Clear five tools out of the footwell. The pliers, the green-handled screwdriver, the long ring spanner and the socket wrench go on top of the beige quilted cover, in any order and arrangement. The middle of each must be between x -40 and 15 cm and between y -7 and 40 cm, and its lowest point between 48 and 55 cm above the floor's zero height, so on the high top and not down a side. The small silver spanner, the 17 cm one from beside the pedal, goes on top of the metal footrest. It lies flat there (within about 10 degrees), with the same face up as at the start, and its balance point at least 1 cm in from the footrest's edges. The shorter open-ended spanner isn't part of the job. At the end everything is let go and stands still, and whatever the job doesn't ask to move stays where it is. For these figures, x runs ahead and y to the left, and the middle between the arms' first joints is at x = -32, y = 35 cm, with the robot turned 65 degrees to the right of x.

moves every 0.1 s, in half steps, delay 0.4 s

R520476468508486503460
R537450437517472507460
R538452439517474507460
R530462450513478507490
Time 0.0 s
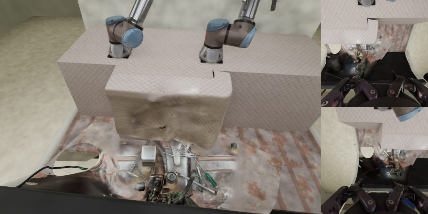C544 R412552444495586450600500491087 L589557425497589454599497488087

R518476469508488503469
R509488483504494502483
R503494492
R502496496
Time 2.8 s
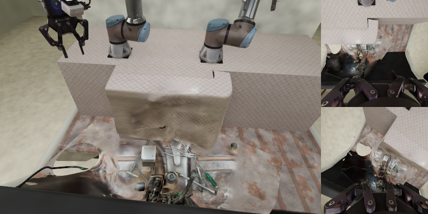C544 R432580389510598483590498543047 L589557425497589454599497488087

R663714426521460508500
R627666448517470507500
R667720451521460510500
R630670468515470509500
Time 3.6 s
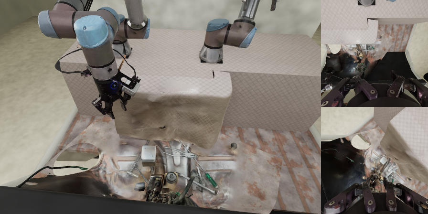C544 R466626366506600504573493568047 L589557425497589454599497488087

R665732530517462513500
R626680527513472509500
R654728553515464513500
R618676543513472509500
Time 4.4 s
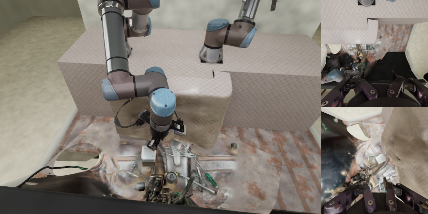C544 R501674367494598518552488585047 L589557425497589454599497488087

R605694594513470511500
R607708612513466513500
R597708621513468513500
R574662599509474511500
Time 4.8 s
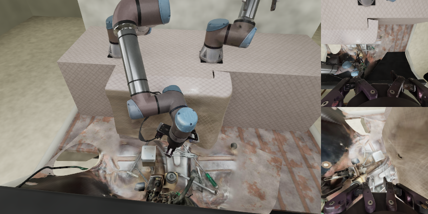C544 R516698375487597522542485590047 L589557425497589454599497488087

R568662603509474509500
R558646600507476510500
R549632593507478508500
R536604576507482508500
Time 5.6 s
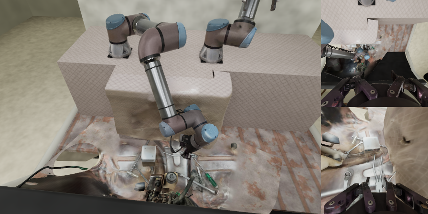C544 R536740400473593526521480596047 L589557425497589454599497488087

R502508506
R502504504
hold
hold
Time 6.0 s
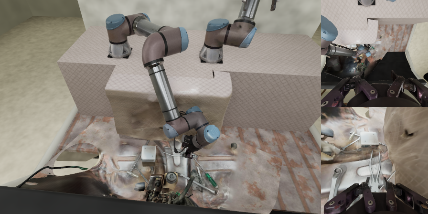C544 R538747404470592526518479596047 L589557425497589454599497488087

hold
hold
hold
hold
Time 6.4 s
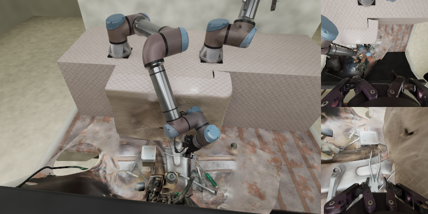C544 R538747405470592526518479596047 L589557425497589454599497488087

R498508498500500498500
R498514500500500496500
R498520500
R496524502500502494500
R496522502
R496522502
R496520502500502496500
R496520504
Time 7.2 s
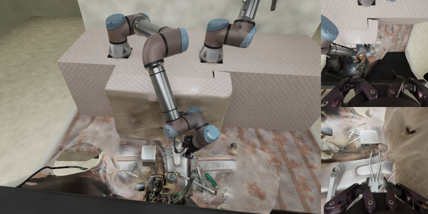C544 R539749405471592525518479596047 L589557425497589454599497488087

R496518504
R496516504500502496500
R496516502
R496514502
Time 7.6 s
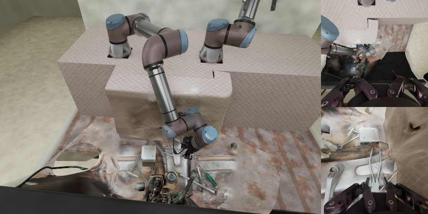C544 R538751405473593525518479596047 L589557425497589454599497488087

R498514502
R498512502
R498510502500500498500
R498510500
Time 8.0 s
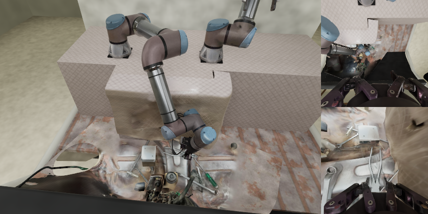C544 R538753406474593525518479596047 L589557425497589454599497488087

R498508500
R498510502500500496500
R498510502
R498510502
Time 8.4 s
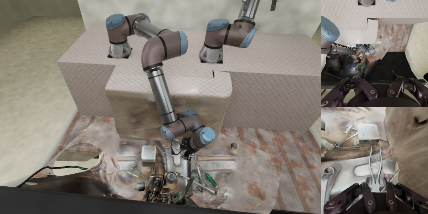C544 R538754406475593525519479596047 L589557425497589454599497488087

R498510502
R496510502
R496510502
R496508502
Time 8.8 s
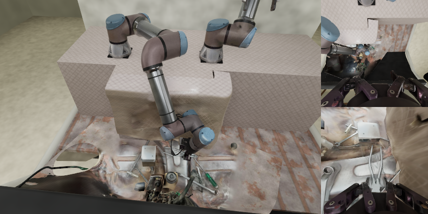C544 R538755406476594525518479596047 L589557425497589454599497488087

R498506500
hold
hold
hold
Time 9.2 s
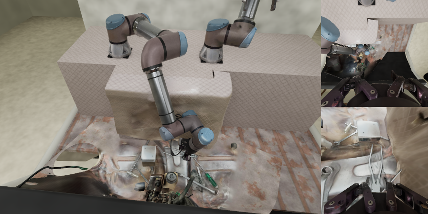C544 R538756406476594525518479596047 L589557425497589454599497488087

hold
hold
hold
R500500502500502498460
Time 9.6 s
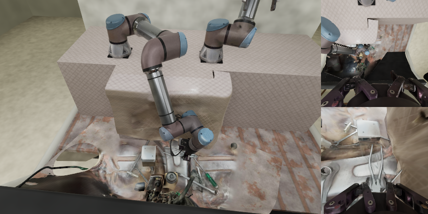C544 R538757406477594525518479596047 L589557425497589454599497488087

R500500502500502498460
R500500502500502500460
R500498500
R500496498500500500461
R500496498500500500467
R500496498500500500467
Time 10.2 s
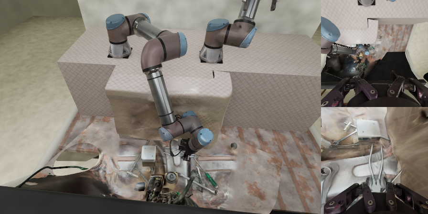C544 R538757406477594525518479596043 L589557425497589454599497488087

R502496498500500500467
hold
hold
hold
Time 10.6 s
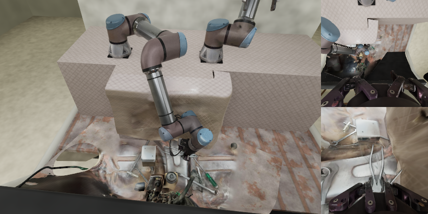C544 R537757406477594526519479596033 L589557425497589454599497488087

hold
R491474493
R483448489
R468406480500506502490
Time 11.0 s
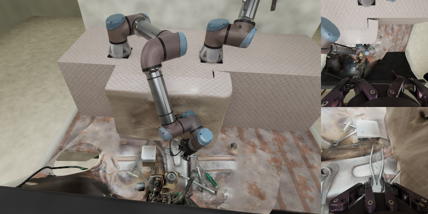C544 R538757406477594526519478596032 L589557425497589454599497488087

R456372475500510504490
R448346470500518506490
R443330468500524506490
R454368475500520506490
R452364477502524506490
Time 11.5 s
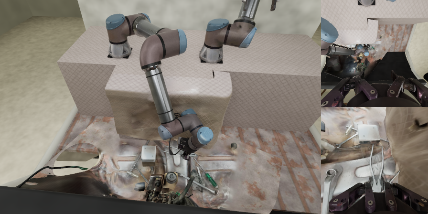C544 R537753405477594525519479596032 L589557425497589454599497488087

R452360477503528508490
R446344476503534510490
R444330474503540512490
R454368479503532510490
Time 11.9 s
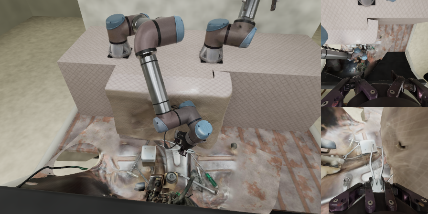C544 R530733401477593527528479594032 L589557425497589454599497488087

R452364481501534510490
R451358484501538510490
R447344486501542510490
R441330488501548512490
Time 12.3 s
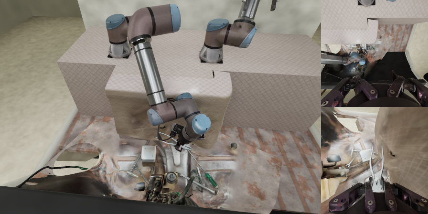C544 R524715397478592531540480589032 L589557425497589454599497488087

R453366493501538510490
R452364502501542510490
R450358508499544510490
R445348520497552510490
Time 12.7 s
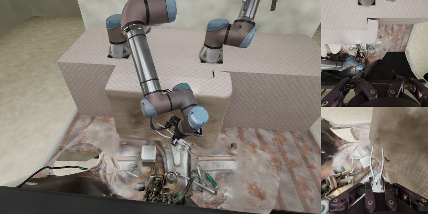C544 R520700395479591534552481583032 L589557425497589454599497488087

R440336531495558510490
R439340549493562511490
R442346562493564511490
R446358580491566511490
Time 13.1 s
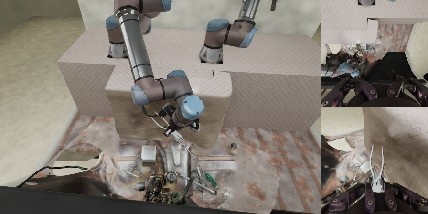C544 R513679394482591538569484571032 L589557425497589454599497488087

R451370592489566509490
R454382606487566509490
R458392613484566507490
R463400621482566507490
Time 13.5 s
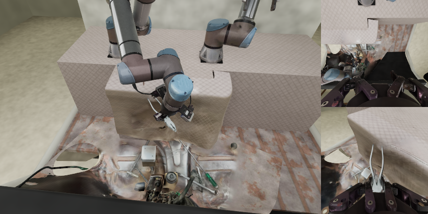C544 R506660399487591539585489552032 L589557425497589454599497488087

R465406625482566507490
R469412629481566507490
R473416628481566507490
R481438598484550505490
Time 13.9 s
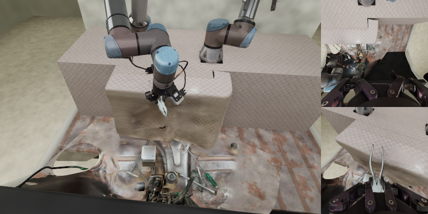C544 R500644410495593537596495527032 L589557425497589454599497488087

R487460567490534503490
R493480539494518502490
R496492520498510500490
R499498510
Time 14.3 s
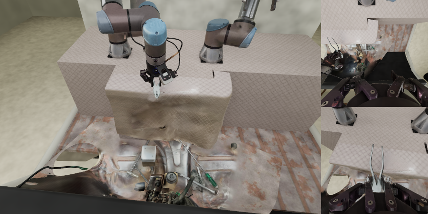C544 R496633425501595530600499500032 L589557425497589454599497488087

R500500506
hold
hold
hold
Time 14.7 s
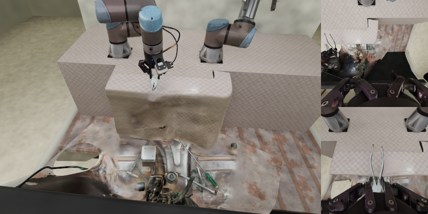C544 R495629431503596526599500489032 L589557425497589454599497488087

hold
hold
R498508504500502500490
R496526522496510502490
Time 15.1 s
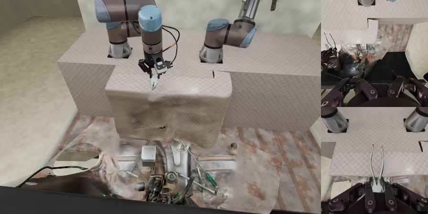C544 R495629432503596526599500488032 L589557425497589454599497488087

R492550551494522502490
R488574583490536505490
R486592611488548505490
R484602634488554503490
R482602642488556503490
R484592636490552501490
R486570609492542501490
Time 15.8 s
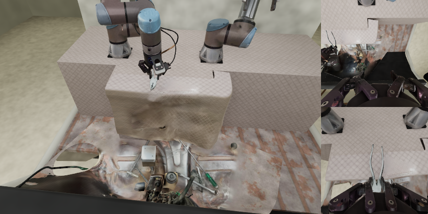C544 R494634437504597524598501480032 L589557425497589454599497488087

R490546575494528500490
R493526545496516500490
R496514524498508500490
R499506512
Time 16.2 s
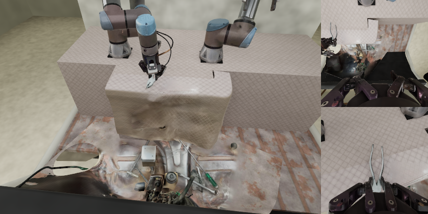C544 R493646453508598518591500459032 L589557425497589454599497488087

R500502506
R500500502
hold
hold
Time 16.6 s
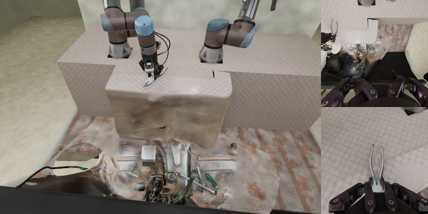C544 R492651460509598515587500451032 L589557425497589454599497488087

hold
R500498500500500500514
R500496500500500500513
R498476478500500500513
R495458456500500500513
